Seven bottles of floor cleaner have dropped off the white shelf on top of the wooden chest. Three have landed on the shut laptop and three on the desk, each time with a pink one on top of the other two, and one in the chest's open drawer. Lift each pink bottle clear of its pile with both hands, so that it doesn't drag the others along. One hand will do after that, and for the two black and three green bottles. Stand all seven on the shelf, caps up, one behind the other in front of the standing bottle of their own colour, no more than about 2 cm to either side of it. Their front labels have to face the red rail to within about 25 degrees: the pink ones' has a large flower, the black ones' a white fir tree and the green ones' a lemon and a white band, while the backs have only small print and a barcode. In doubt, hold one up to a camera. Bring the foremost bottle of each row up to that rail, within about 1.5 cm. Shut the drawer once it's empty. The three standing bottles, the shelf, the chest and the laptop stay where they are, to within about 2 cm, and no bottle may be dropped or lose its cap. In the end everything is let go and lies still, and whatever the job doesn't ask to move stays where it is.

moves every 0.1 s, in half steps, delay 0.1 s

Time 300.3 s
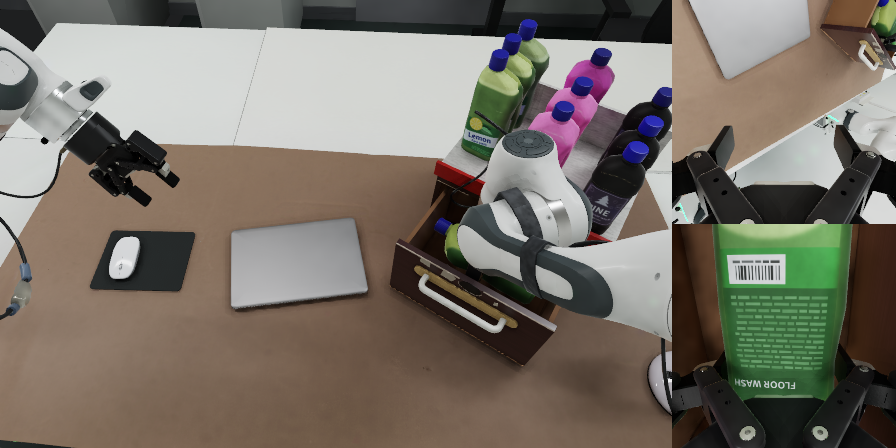C553 R571698374508600505439509421084e594593261 L426653379565573481573432489088e394594275

R512402501506494495490 L557490509510506481500
R506398501504494498490 L551492507509504483500
R500396504504494502490 L549490508510504481500
R495388507503494506490 L553488507510504481500
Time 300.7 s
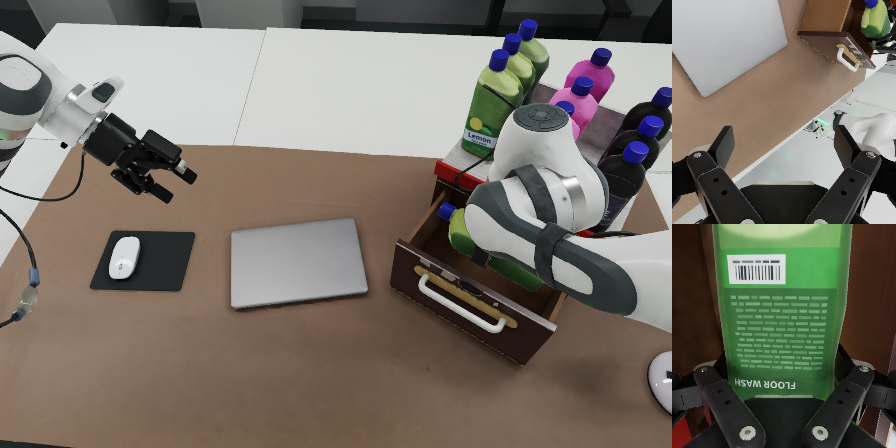C553 R571687375508600506439509422084e595592258 L433652381571568483566427484088e395594274

R467396511501494514490 L553490507510504481500
R439410514500494524490 L553490507510506481500
R419424515499496530490 L553488507510506481500
R429442514498496524490 L545490506509504483500
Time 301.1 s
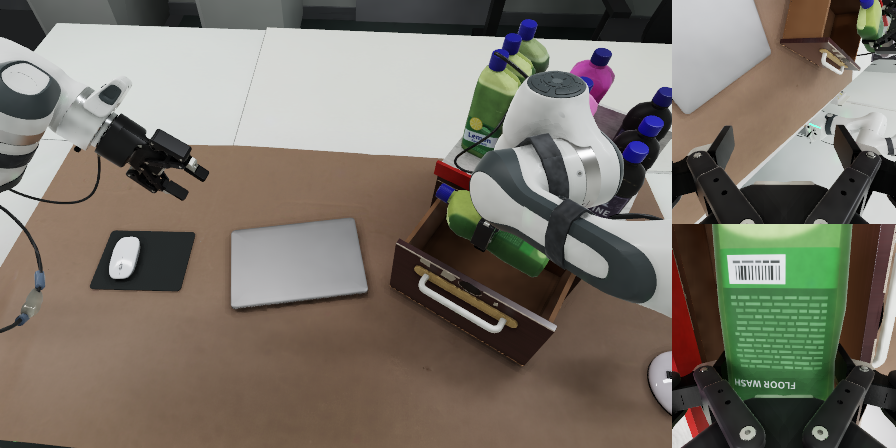C553 R565676376499600505438503422084e595592257 L439651381576563484560423478088e396594274

R425446517498496526490 L545490506509504483500
R419448519497496528490 L549488506509504483500
R409444520495498533490 L553488507510504481500
R431450518496498524490 L545490506507504485500
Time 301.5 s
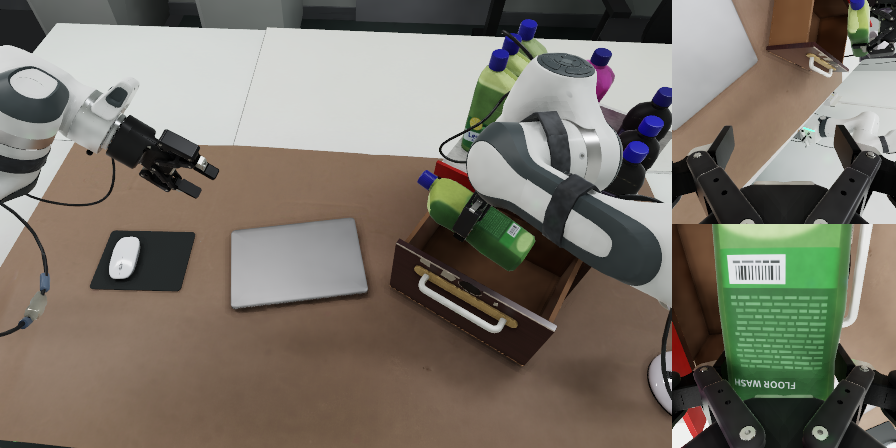C553 R553671377484599503437492423084e594593259 L445650382580558485554420474088e396594274

R430450522496498524490 L545490506509504485500
R424448523497498528490 L549488506509504483500
R414444526495498533490 L553486507510504481500
R410440530495498535490 L559486507510504479500
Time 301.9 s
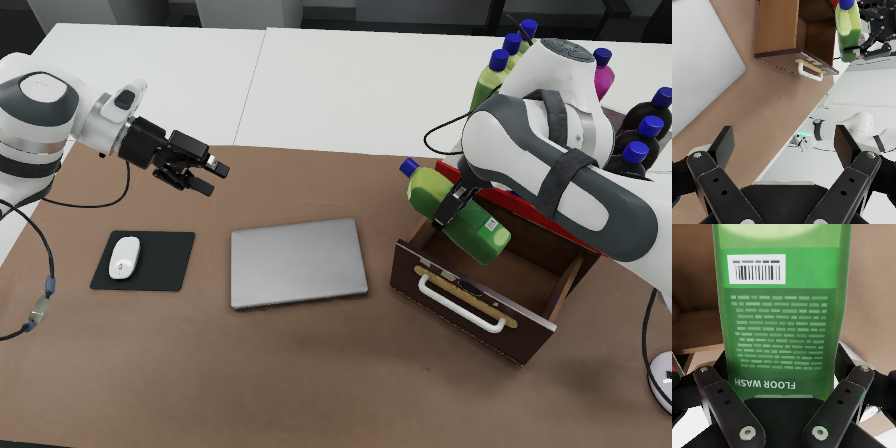C553 R543666379471596500437481424084e592594263 L450650383583554486548418470088e396594274

R409438534493498535490 L561486507510504479500
R413440536493498535490 L559486507510504479500
R413440540493500537490 L559486507512506479500
R416438544493500537490 L561486509512506477500
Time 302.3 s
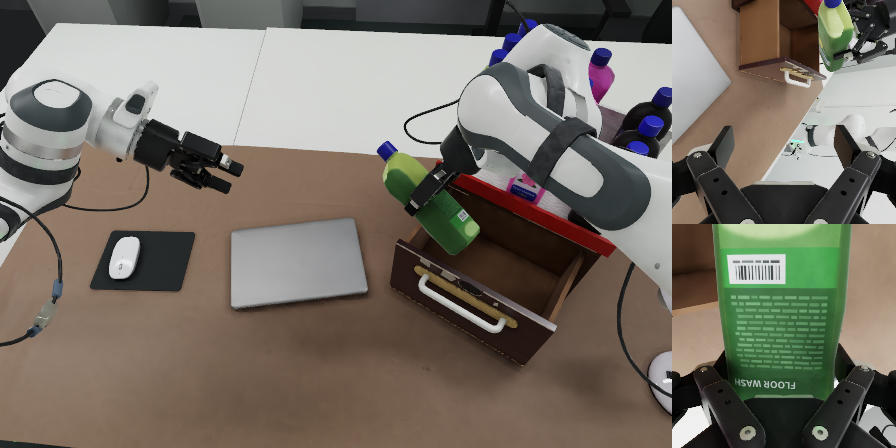C553 R529661382454589496441466427084e590596269 L457648383587547487540415465088e397594274

R426440543495500535490 L559486509510506479500
R428438545493500537490 L561486511510506477500
R426434547493500539490 L565484512512506477500
R434438542493500537490 L559486513510506477500
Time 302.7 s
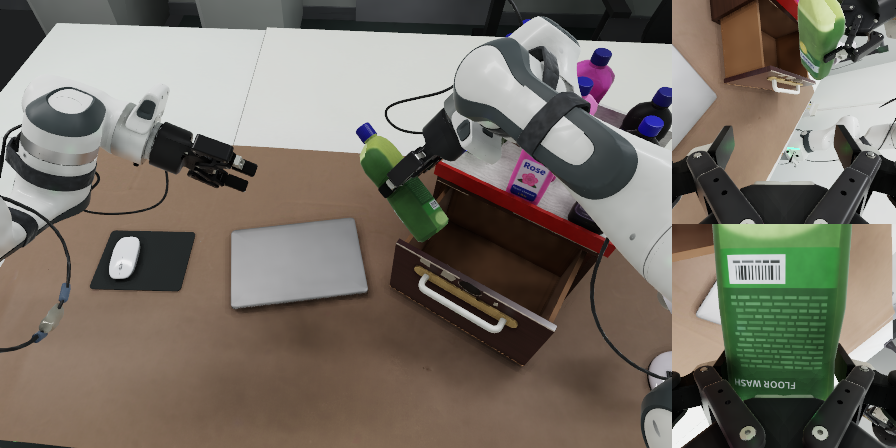C553 R517655387439579492447452431084e587599275 L464647383591540488532415459088e398594274

R432436544493500537490 L564486514510506477500
R428432547493500539490 L566486514512506475500
R436434542495500537490 L562486515510506477500
R434432544493500539490 L566484516510506477500
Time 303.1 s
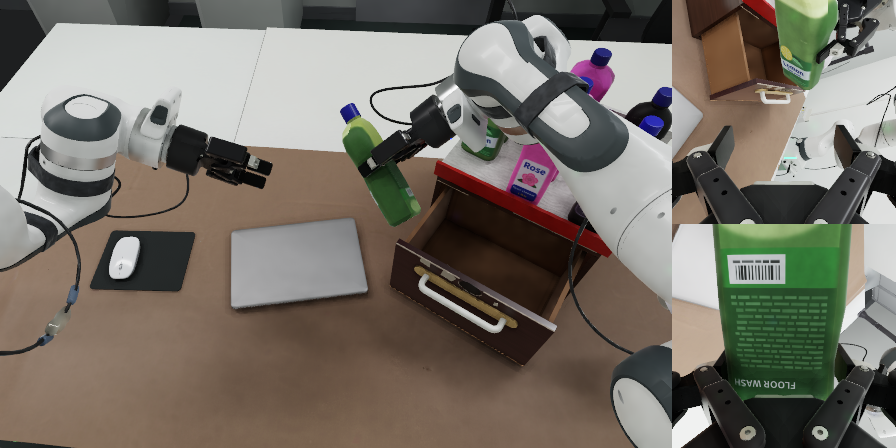C553 R507649392426566490455439434084e585603282 L472646383594533488524415453088e398595275

R434432544493500539490 L566482518510506477500
R437434540493498537490 L562480518510506477500
R443438537495498533490 L562480518508504479500
R451442531495498529490 L558480521506504481500
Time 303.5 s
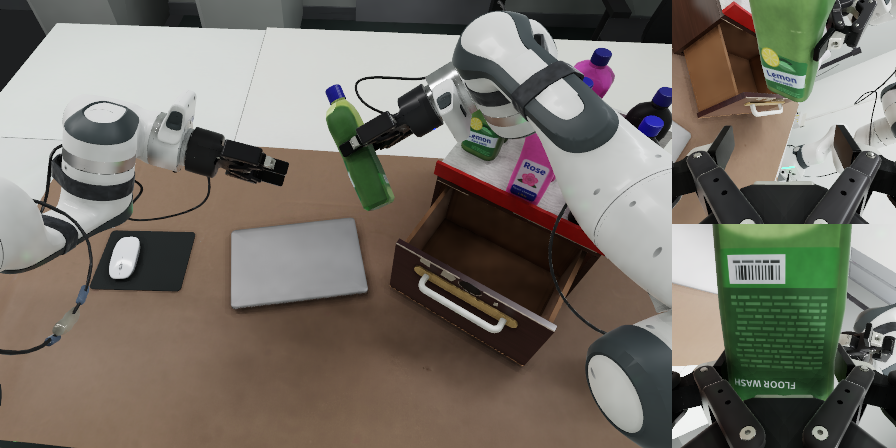C553 R499644397416552487466430438084e584607289 L479645383596527488517416449088e398595277

R458446526496500524490 L554478521505504484500
R466448521496500522490 L550478520505504486500
R471450517498500518490 L542476522505504486500
R475452512497500516490 L538474523503504488500
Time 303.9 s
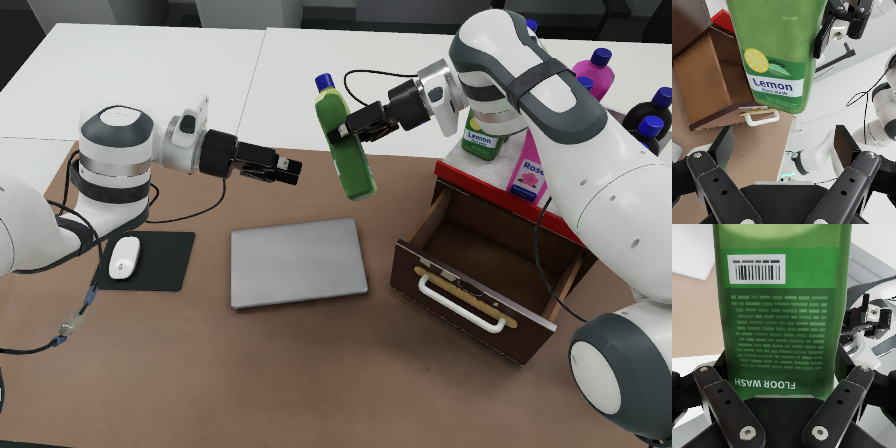C553 R493641400411544486472425439084e583610293 L485645384596524488514417447088e399595278

R477454510497500516490 L536474523501504490500
R477456508497500516490 L538474525501504490500
R479458510495500516490 L538474525499502490500
R481460510497500514490 L538476523499502490500
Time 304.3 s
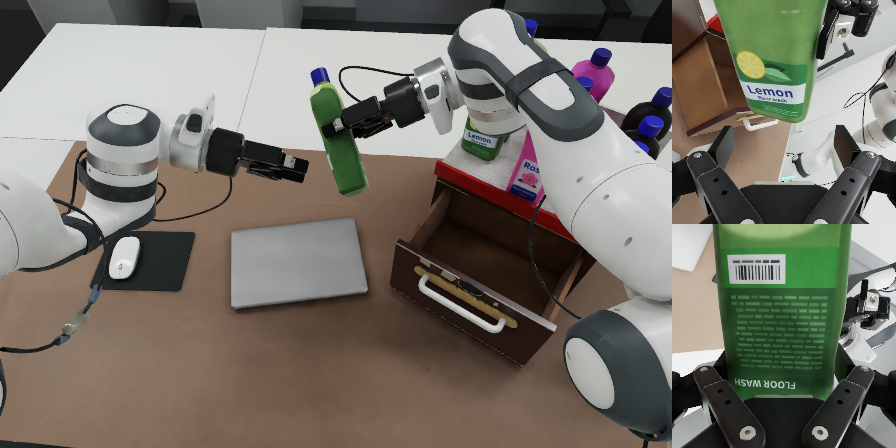C553 R491639401409539486476423440083e583612294 L487644384596524488514417446088e399596279

R485462509497500512490 L532476521499502490500
R489464507499500510490 L526478520497502490500
R490466505499500508490 L522478520497502490500
R492466503499500506490 L520478520497502490500
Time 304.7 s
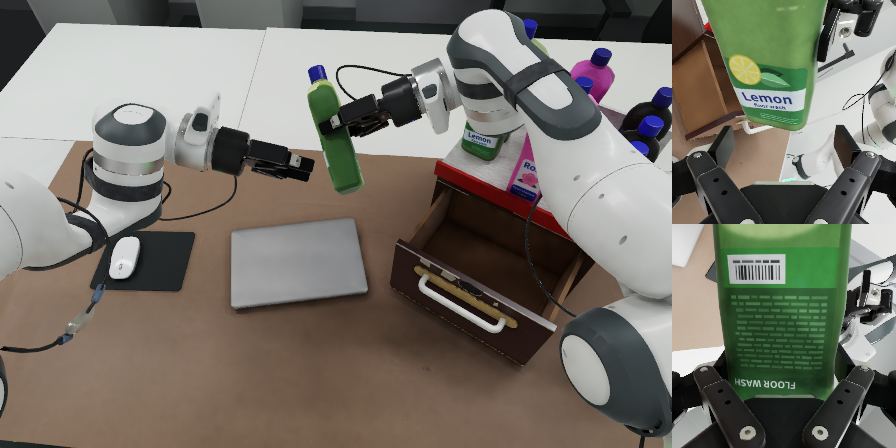C553 R490638402408537486478423441083e582613295 L489644384596523488514417445088e399596280

R492466503499500506490 L520478520497502490500
R494466503499500506490 L520478520497502490500
R494472503 L518482516497502492500
R496482502 L511488513497502494500
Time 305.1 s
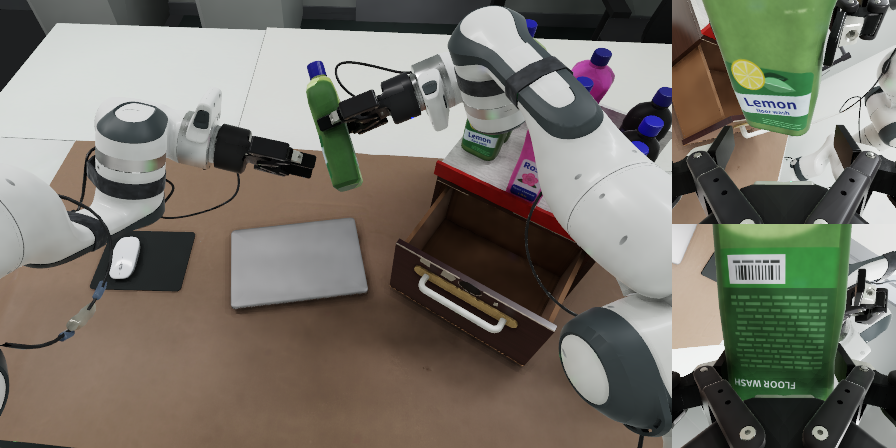C553 R489635402408535486479422441083e582613296 L490642386597521488511417445088e398596281

R498494502 L507494507
L500496502
L500496496
L497496494
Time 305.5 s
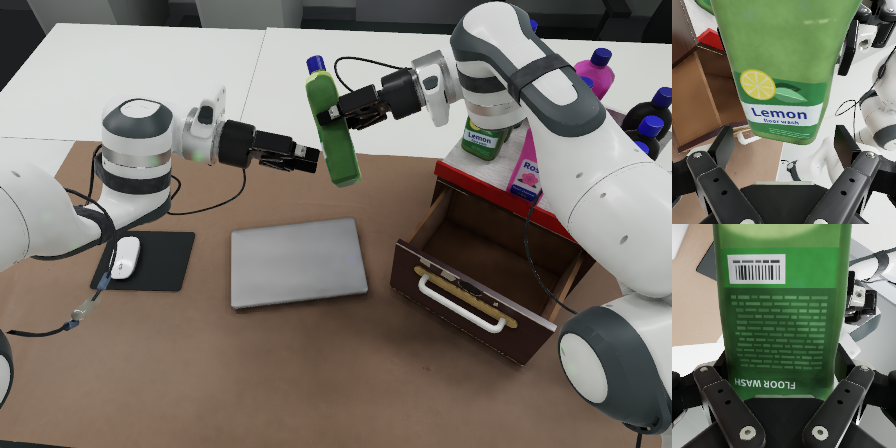C553 R489634403407535486480422441083e582613296 L491641388597519487509416446088e398597284

L497498492
L497498492
L497498492
L497500492
L497500492
L497500492
L497500492
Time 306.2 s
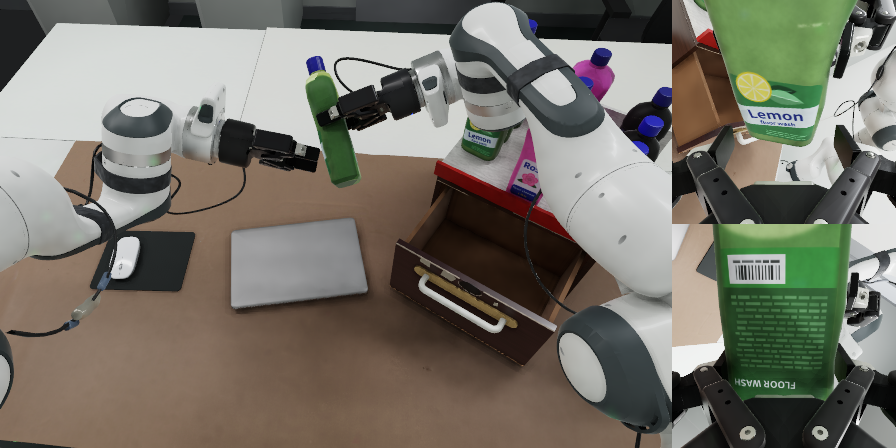C553 R489634403407535486480422441083e582613296 L491641388597519487509416446088e398597284

L497502494
L495504494
L496506496
L496504498
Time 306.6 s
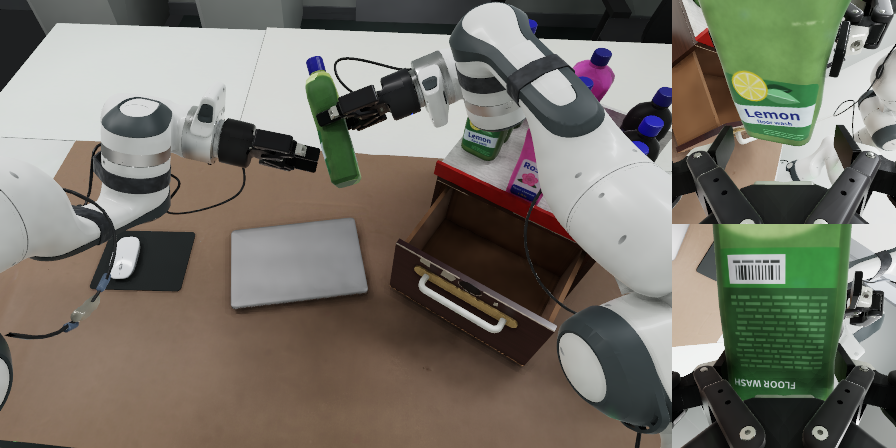C553 R489634403407535486480422441083e582613296 L492641387597519487509416446088e398597283

L496502498
hold
hold
hold
hold
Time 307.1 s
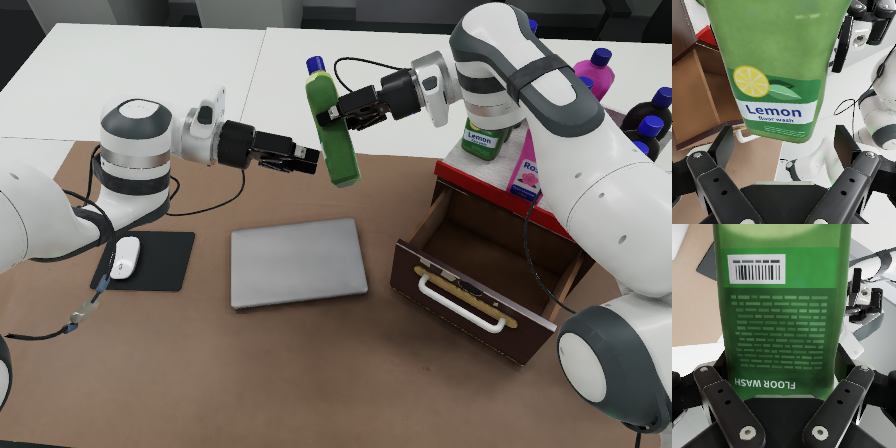C553 R489634403407535486480422441083e582613296 L491641387597519487510416446088e398597283

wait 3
L509500509
L518498516502504500500
L524498518
L528498520
L532502523
L533508527
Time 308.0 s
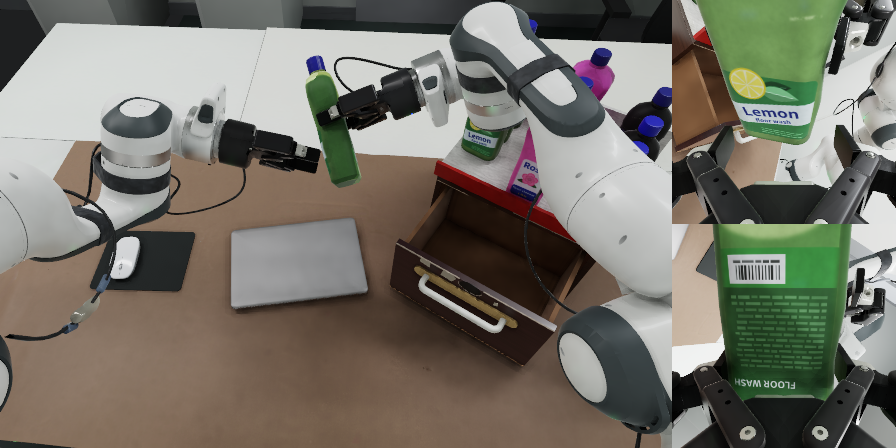C553 R489634403407535486480422441083e582613296 L492640386597519486509416446088e398597283

L533512531500502498500
L533514535
L535512535502504496500
L537508537503506492500
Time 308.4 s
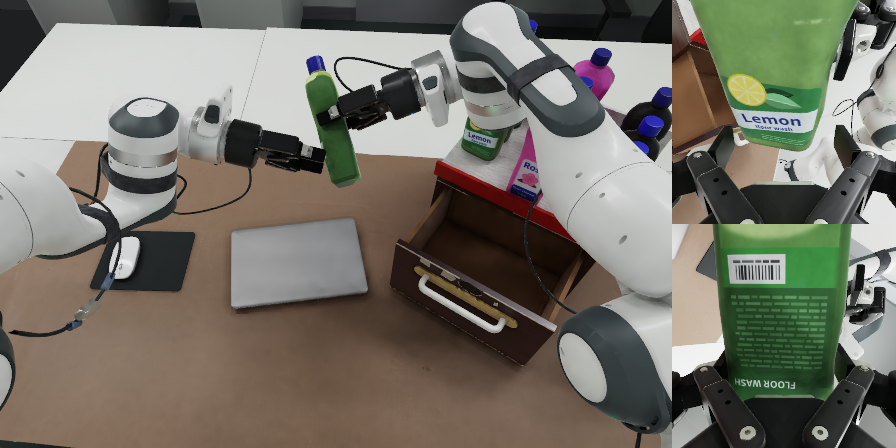C553 R489634403407535486480422441083e582613296 L495641387597518485508416447088e398598286

L543504536507510487500
L547500536508512481500
L551494532508514479500
L549488528508514479500
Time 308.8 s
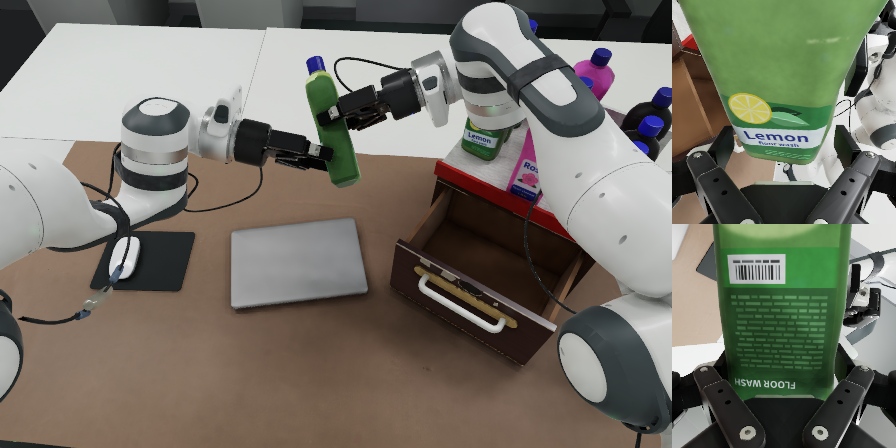C553 R489634402407535486480422441083e582613296 L499641389597513482501417444088e398600291

L540488524506512481500
L532488521505508486500
L528488518505506488500
L521488514503506490500
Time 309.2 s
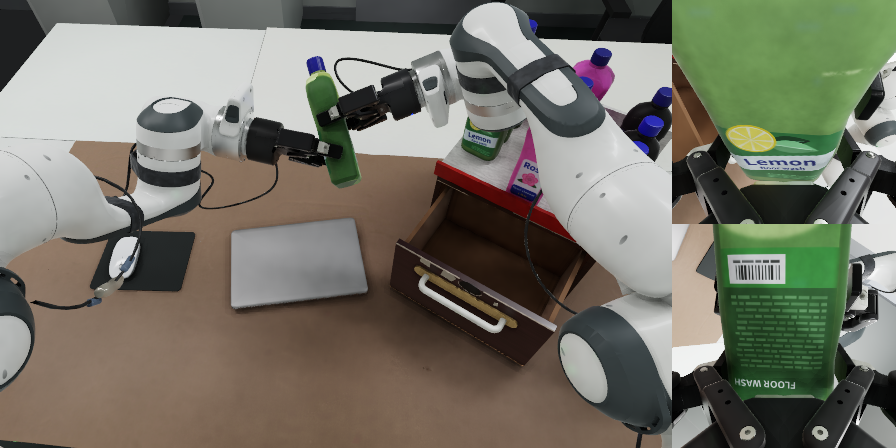C553 R489634402407535486480422441083e582613296 L503641389597508478494418443088e397602296

L515490513503504492500
L509492509503504494500
L505496506503504494500
L504496504503502494500
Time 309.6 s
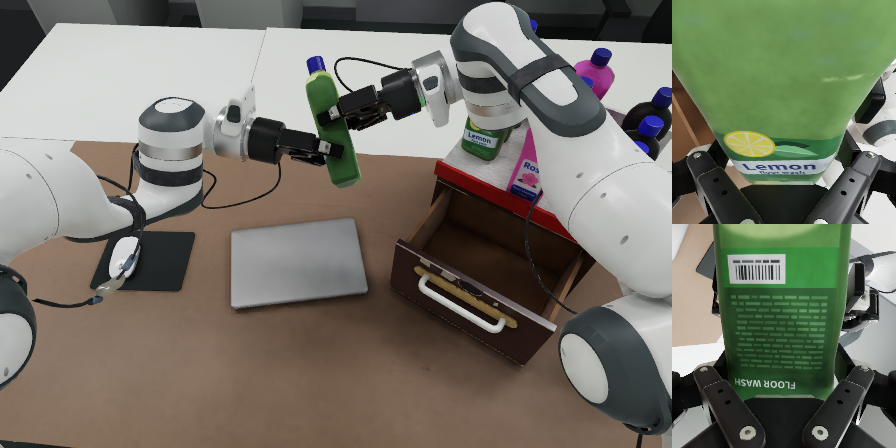C553 R489634402407535486480422441083e582613296 L503640389597508477493418443088e397602296

L502496504503502494474
L500498504501502494474
L503496506501502494475
R500504504 L507494505501504494481
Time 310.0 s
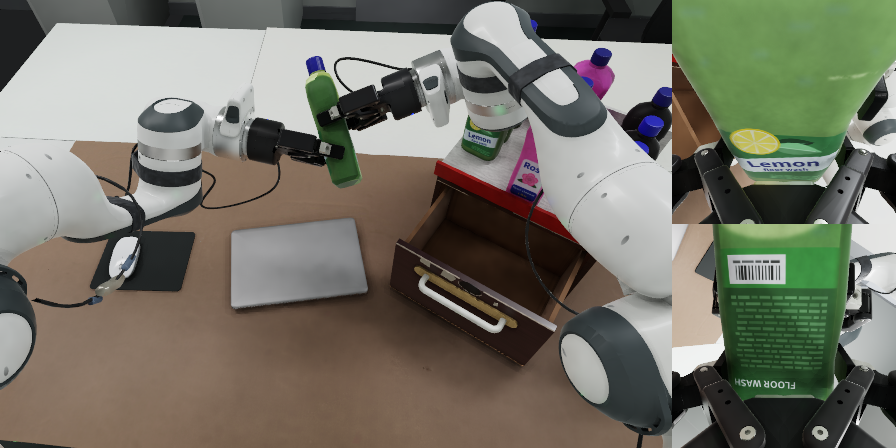C553 R489634402407534485480422441083e583613296 L502640389597507478493418443081e397602296

R500504504 L507494505501504494481
R500504504 L509494505501504494481
R500502504 L509494505501504494490
R498502504 L507494505501502494490
R498502504 L507494505501502494490
L507492505501502494490
L506492503502502496490
L506492503
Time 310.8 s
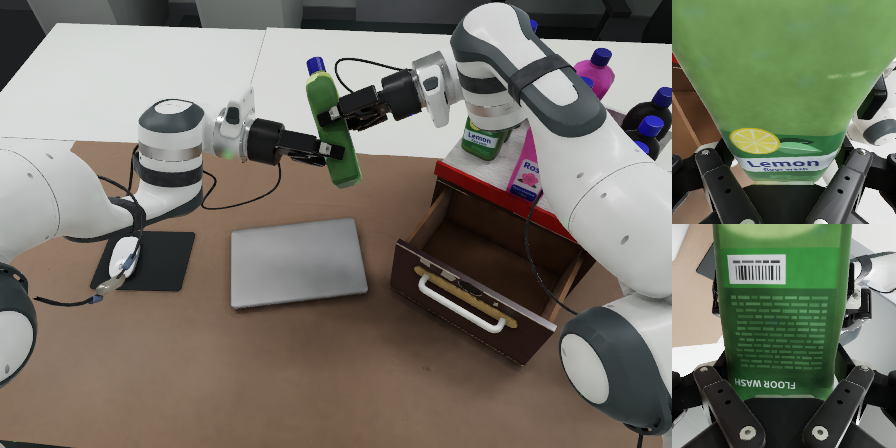C553 R489634402407535486480422441083e583613296 L503641390597506477492419443081e397603297

L506492501
R498500498 L506492499
R496500496 L504492500
R496500496 L504492498
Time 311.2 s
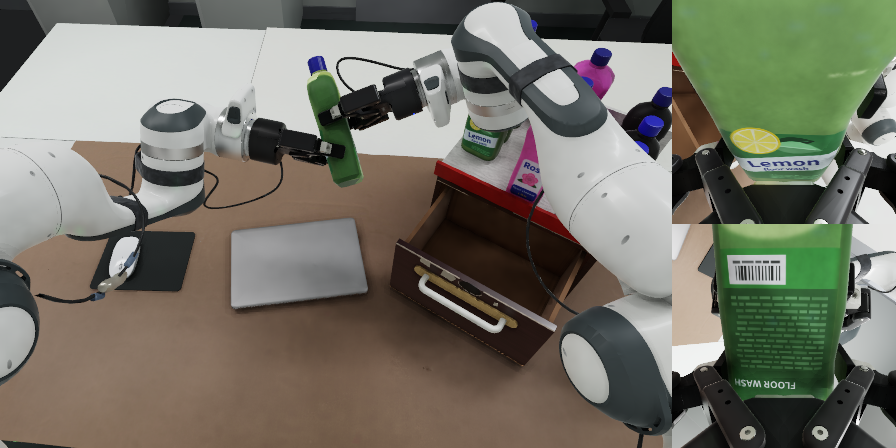C553 R490634403407535486479422441083e583613296 L503641390597505477491419443081e397603298

R494500497 L502492498
R494502497 L502494498
R494502497 L502494498
R494504497 L502496498
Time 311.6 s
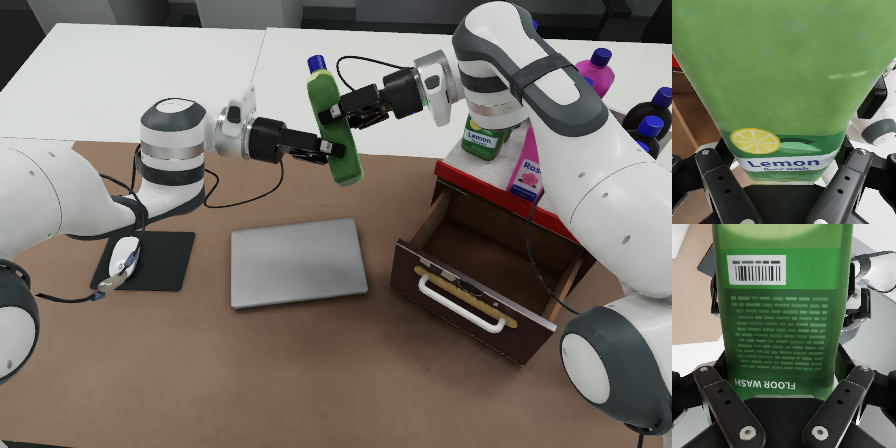C553 R490634403407535487479422441083e583613296 L503640390597505477490419442081e397603298

R494504497 L502496498
R496504496 L502496498
R496504496
R496504496
R496504496500498500514 L491500495
R496506498500500500505 L481504492
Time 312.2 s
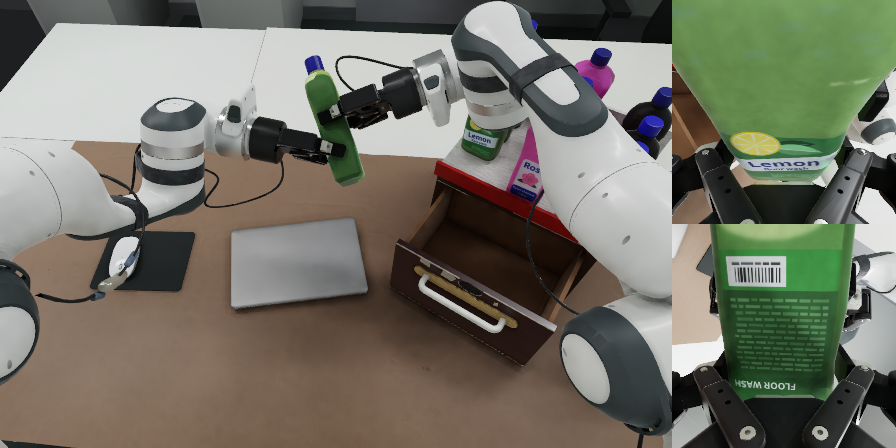C553 R489633402407534486480422441083e583613296 L503640390597505476490419442081e397603298

R498506498500500500505 L486502497
R502506500 L492502503
R518506504 L484506503
R531502507 L476510500
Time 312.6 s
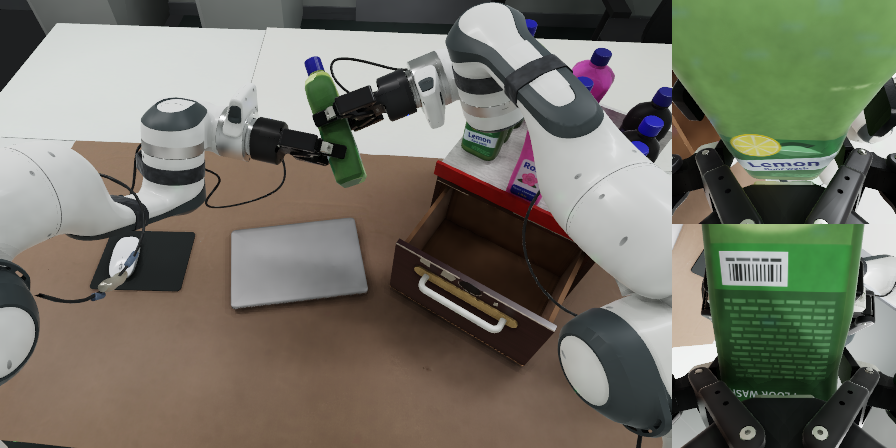C553 R487633401407534485481422440088e582613296 L504639388597504474488419443081e397603298

R545496510 L459514496
R559492513 L445518491
R580486519 L429522494501492506490
R597482525 L416522500501488510490
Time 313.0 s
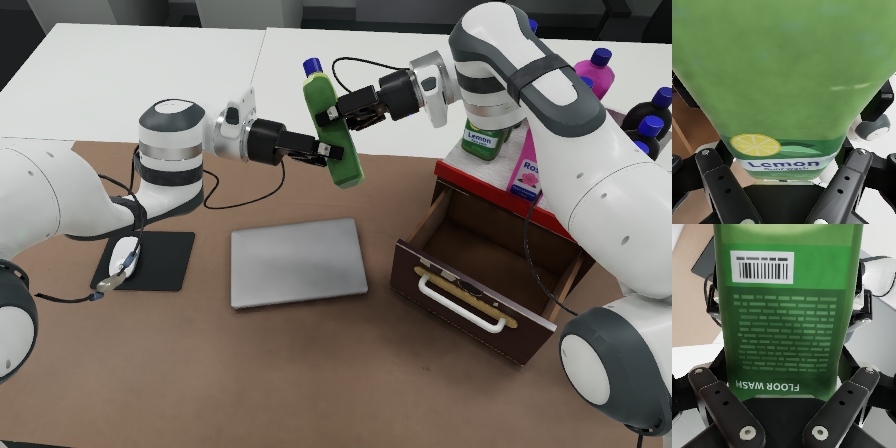C553 R490633401407534484482422441088e583613296 L501640387596503474487419443081e396603297

R596484521505500491500 L419524513502482518490
R590486516511496485500 L426524523502474526490
R576498499518488472500 L447528533503472532490
R567512488525484464500 L462532542503470536490
